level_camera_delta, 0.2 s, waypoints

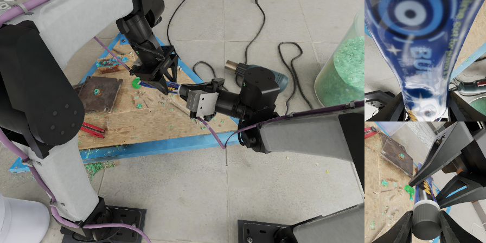R -9 396 285, -89 14 44, 19 -77 61, 24. L -55 397 307, 33 92 -20, 48 2 88, 38. Camera 549, -4 90 44, 100 5 0

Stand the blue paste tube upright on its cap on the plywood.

R496501503441509529496 L500500500500500500462
